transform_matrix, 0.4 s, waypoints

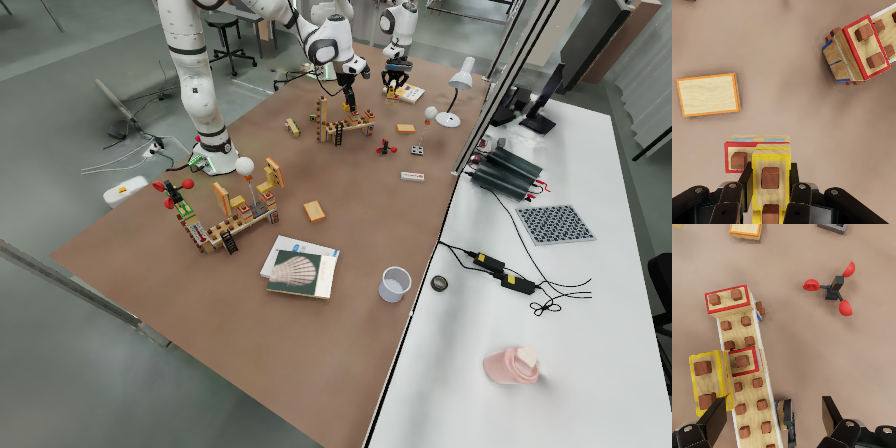R 424 -87 205, 19 18 -96, 64 -77 -2, 82. L 523 203 178, -1 -1 -100, -92 -39 1, 32. Camera 865 -1173 860, -23 55 -80, 89 46 6
right matrix: 0.741 0.643 0.193 0.424 0.617 -0.766 0.182 -0.087 0.265 -0.016 -0.964 0.205; gripper: 0.082
left matrix: 0.392 -0.920 -0.011 0.523 -0.920 -0.392 -0.011 0.203 0.006 0.015 -1.000 0.178; gripper: 0.032

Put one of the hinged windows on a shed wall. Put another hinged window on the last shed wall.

right matrix: 0.939 0.320 0.125 0.436 0.302 -0.942 0.143 -0.232 0.163 -0.096 -0.982 0.209; gripper: 0.085
left matrix: -0.123 -0.992 -0.008 0.499 -0.992 0.123 0.001 0.145 0.000 0.008 -1.000 0.210; gripper: 0.000
